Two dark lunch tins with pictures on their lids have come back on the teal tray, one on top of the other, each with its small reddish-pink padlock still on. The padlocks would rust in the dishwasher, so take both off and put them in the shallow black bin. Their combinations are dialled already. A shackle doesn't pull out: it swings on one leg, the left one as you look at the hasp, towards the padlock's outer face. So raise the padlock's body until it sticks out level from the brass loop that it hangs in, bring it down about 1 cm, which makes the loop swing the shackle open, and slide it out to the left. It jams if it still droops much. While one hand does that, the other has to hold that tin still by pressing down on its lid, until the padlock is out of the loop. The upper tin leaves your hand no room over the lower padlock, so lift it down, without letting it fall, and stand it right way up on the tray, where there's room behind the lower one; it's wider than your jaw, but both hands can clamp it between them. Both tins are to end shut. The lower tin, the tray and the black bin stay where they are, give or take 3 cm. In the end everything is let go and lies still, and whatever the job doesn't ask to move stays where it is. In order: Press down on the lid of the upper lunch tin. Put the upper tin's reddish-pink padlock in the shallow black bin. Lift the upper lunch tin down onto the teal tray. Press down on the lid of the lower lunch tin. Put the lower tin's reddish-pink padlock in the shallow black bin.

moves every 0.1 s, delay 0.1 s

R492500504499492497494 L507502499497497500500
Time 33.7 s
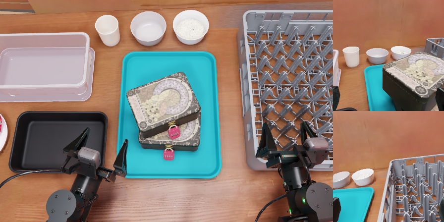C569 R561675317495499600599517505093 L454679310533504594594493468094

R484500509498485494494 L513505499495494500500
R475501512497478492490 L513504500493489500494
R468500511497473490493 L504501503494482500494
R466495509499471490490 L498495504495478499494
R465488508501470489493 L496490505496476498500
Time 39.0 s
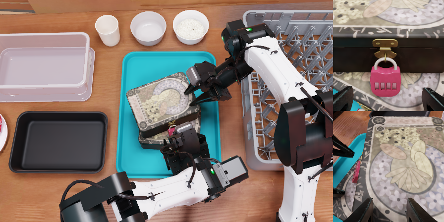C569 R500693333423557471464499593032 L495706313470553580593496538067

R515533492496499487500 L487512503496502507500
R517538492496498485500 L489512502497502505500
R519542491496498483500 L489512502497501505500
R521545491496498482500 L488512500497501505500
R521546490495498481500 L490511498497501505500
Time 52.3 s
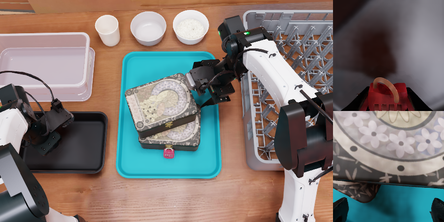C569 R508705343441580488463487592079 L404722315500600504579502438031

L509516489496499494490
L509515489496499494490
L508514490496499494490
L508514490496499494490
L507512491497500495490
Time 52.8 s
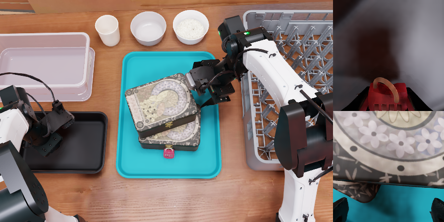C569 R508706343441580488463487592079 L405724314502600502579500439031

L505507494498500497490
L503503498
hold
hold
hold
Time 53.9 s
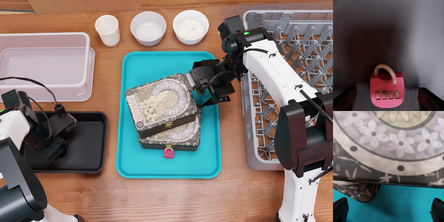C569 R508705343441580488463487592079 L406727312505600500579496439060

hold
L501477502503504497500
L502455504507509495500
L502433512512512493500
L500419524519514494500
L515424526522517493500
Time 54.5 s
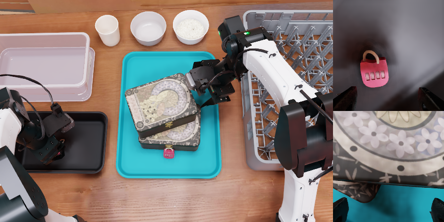C569 R508705343441580488463487592079 L408716310514599499574489434060

L531435523521518491500
L542455519518517491509
L547468519516515492509
L548477516514512493500
L534484509510507495500
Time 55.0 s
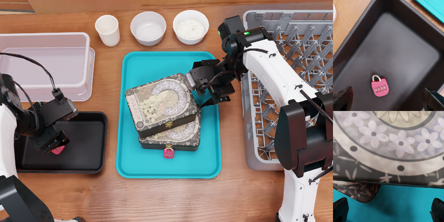C569 R508705343441580488463487592079 L421699318526595514559496419068

L535488506508506495505
L538490506507505494505
L547490507508507493500
L534490505507504494500
L534490504506504494506
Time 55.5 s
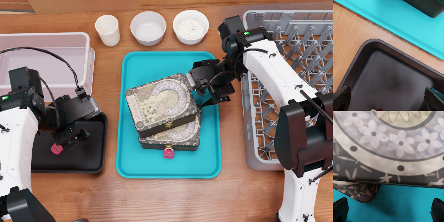C569 R508705343441580488463487592079 L436698322534592519548500412072

L538491505507504494506
L546491506508506493500
L543495505507505492500
L536499504506504493500
L529502502504503494500
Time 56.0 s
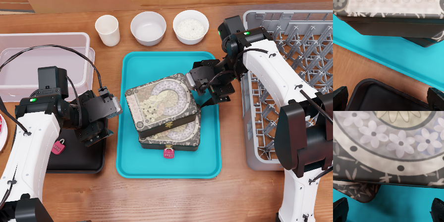C569 R508705343441580488463487592079 L451699325541588524540506409078

L522499501503502495500
L517499501502502495500
L515501501502502496500
L514502501502502496500
L513503500500502497500
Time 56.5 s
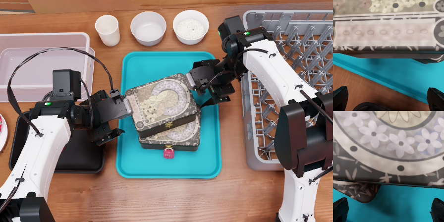C569 R508705343441580488463487592079 L458701327546585526536509407078

L512504500500501497500
L512504500500501497500
L511504500500501497500
L510503500500501497500
L508502499
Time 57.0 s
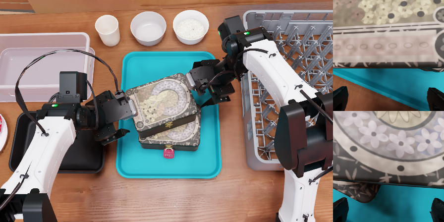C569 R508705343441580488463487592079 L461703328548583527534510407078

L507500498
L506499498
L505499499
L505499499
L505499499
L504499499
L502499499
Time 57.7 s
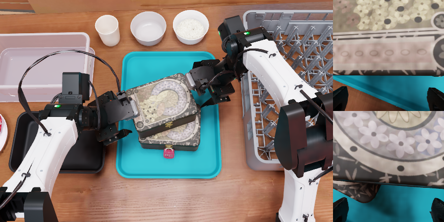C569 R508705343441580488463487592079 L463703328550583527534510407078

hold
hold
hold
R497502499500501500500 L502502501
R493504497500503500500 L505505502
R491505495500505500500 L507508503499499500500
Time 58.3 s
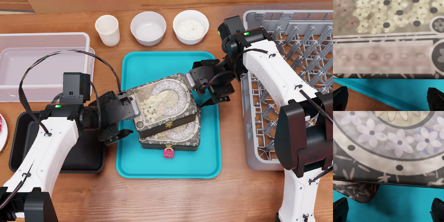C569 R508706343441580489463486592079 L464703328550582527534510407078

R489503492499506499500 L506510503
R482496488497502502500 L510504502499500498500
R477491486496499505500 L514498501500503495500
R472489484496496508500 L519492501501505493500
R464486479496493511500 L525488501502508490500
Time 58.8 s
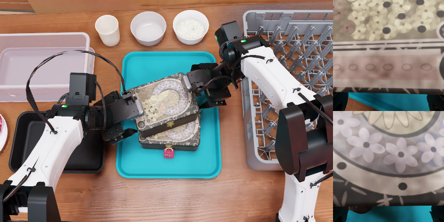C569 R506708343441580491469487594079 L466705329551582527535508407078

R462483478496492513500 L528485501503509489500
R459480476495492514500 L530483501503510488500
R459475477496491515500 L530478501503510488500
R458470477496491515500 L530473502504510488500
R458463481496492515500 L530466505504510488500
R457455486497492515500 L530458509504510488500
R455450497499492516500 L530454520506510487500
R454452505500491517500 L530454528507510487500
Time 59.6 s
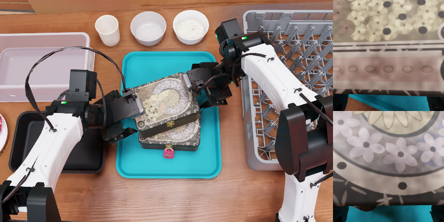C569 R506706342442580490469490594079 L466704328551583524535505406078

R454465500498491517500 L531462522507510487500
R455481492495492517500 L531466513507510486500
R457490485492492516500 L532467506507510485500
R458490483492492516500 L533467505507511485500
R458489483492493516500 L533467505507511485500
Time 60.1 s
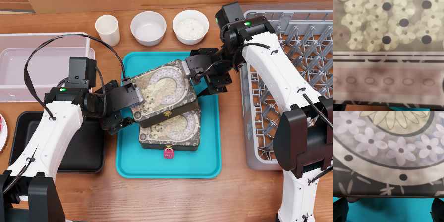C569 R505696347441581494467483593079 L465701334548584524536506407078

R459489483492493516500 L533467506508511484500
R459489483492493516500 L533467506508511484500
R459489483492493516500 L534467505508511485500
R460490489492493516500 L536466512508511485500
R461491496492493516500 L537465519508511485500
R463492505492497516500 L541464533509515484500
R466493509492500516500 L544463541509519484500
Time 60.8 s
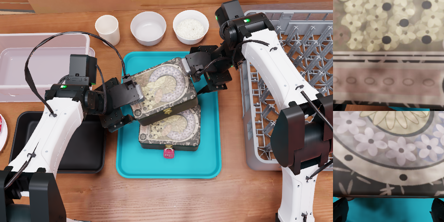C569 R505697350441581494467483593079 L465701336548584524536506407078

R466493507492501515500 L545463541510521483500
R465494507492502515500 L547462542511522483500
R465495507491503514500 L548461543511523482500
R464496505491503514500 L549461541511523482500
R463507504491502514500 L550472538510522481500
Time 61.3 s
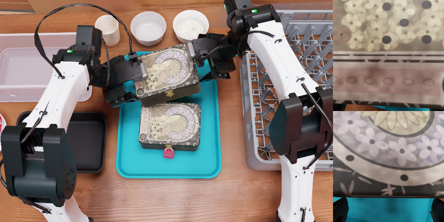C569 R509697361440580501480483596079 L468701353550585516524505403078

R462517502491502513500 L550482534510522481500
R460517496491499513500 L549482524508519481500
R458526485489496513500 L547491509506516481500
R457535477488494513500 L546498498505514481500
R458536476488493513500 L546499495505513481500
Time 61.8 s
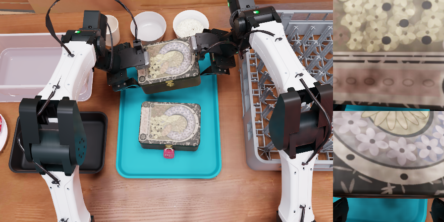C569 R512702368440580508489482598079 L470706364552585513514506401078

R457536472488492513500 L546505490502512481500
R456533473489492513500 L546504491502512481500
R456530473490492513500 L545502491502512481500
R456522474490491513500 L545494491502512482500
R456519474490491513500 L545491492502511482500
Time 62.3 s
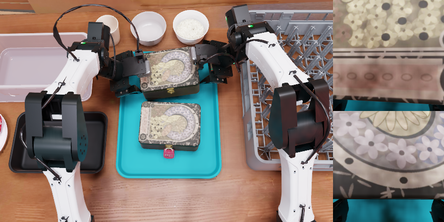C569 R512716368440580508491484598079 L470718364553584514513508401078

R456516476491491513500 L544489493503511482500
R456515476491491513500 L544489493502511482500
R456512475491491513500 L544486492502511482500
R456511475491491513500 L544486493502511483500
R456511476492491513500 L544486493502511483500
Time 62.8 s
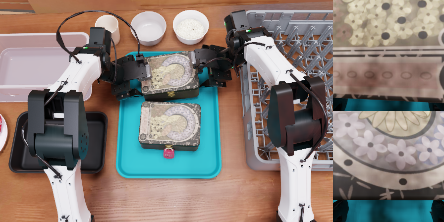C569 R512721367441580507491485598079 L470722364553584514513508401078

R456513476492491513500 L543488494502511483500
R456514475491491513500 L543490493501511483500
R456512474491491513500 L543491492501511483500
R455508474491491513500 L542490492501511484500
R454505474491490514500 L542490491500510484500
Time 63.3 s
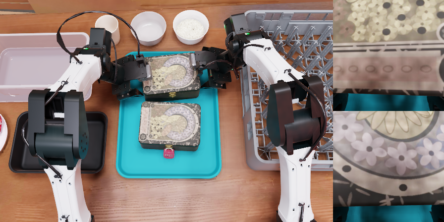C569 R513724368441581508492484598079 L471722364554583514512509401078

R454504474491490514500 L541490491500510484500
R454504474491490514500 L541490491500510484500
R454504474491490514500 L541490491500510485500
R454504474491490514500 L541490491500510485500
R454504474491490514500 L541490491500510485500
R454504474491490514500 L541490491500510485500
R465508478492493510500 L530495493500508489500
R476513482492495506500 L519499496500505492500
R487517486493498503500 L509503497500502496500
R498521489493501499500 L498507499499500500500
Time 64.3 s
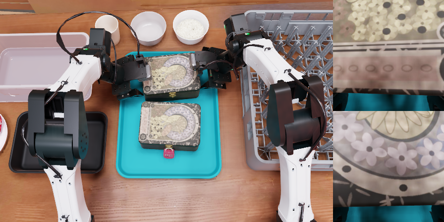C569 R513724368441581508492485598079 L471722364555583515512510401078

R509514495494500500500 L488500502500500499500
R520504503497500500500 L479492506501500499500
R522500508 L477490507
R518488510501500503500 L479471505505493498500
R510480505500501505500 L486455499507487496500
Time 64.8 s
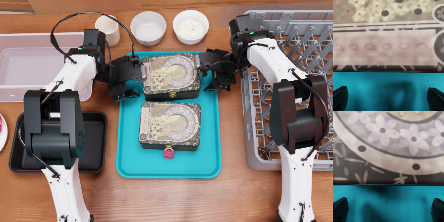C569 R517724366441581505492489599079 L467722364555582514513508401078

R502473499499501506500 L492444487506481494500
R499463499500501507500 L494433484507477493500
R499454500502502508500 L497445476506476492500
R500449502504502509500 L500463468503475492500
R500457504504502507500 L500481472499481494500
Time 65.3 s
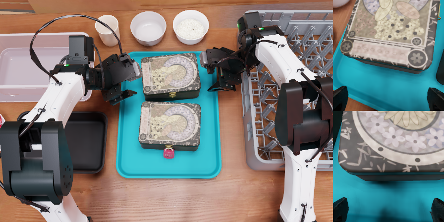C569 R518717363436577501494494600079 L465705357556575535536516408078

R498465499502502507500 L501489471498481495500
R496470494501503507500 L503492470501481496500
R496472490500503506500 L503492468501482496500
R495477483498503506491 L503491468501480496494
R494484479498503507491 L502492467501479496494
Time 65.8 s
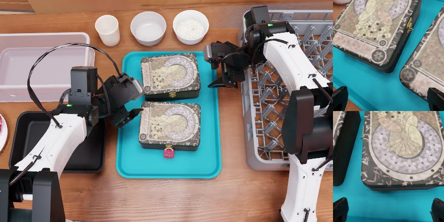C569 R517705360430571503496492600077 L468703342554570546554513417077

R493490479497503506495 L501495469501480497500
R491492478497503506494 L500494470501479496500
R490492478497503506494 L500495470502477496500
R490493478497503505500 L499496472502478497500
R488493476497502506494 L497495473503476497494
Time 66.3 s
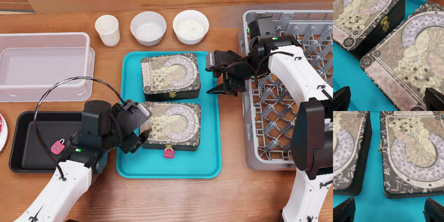C569 R516703353426567505500493600065 L472703327550567555568510427073

R486494474497502506494 L496496473503475496494
R486494475496502505500 L495495476503475496500
R486494474495502505494 L494497477503473496500
R485494473496502506494 L495500475503471496500
R487496476496501505500 L492501481504473497500
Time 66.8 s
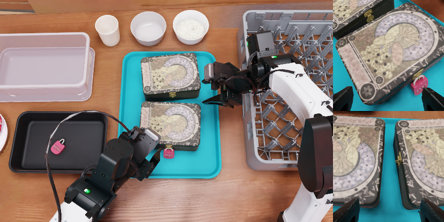C569 R512701343421562507504494600056 L479703309543563564580506441068

R487498476495501505500 L494505488505470496500
R488501478496502506500 L498510490506468495500
R489502480495502505500 L498508495506470495500
R491504484495501504495 L496512500507469495500
R492505490496501503495 L500508505509471493500
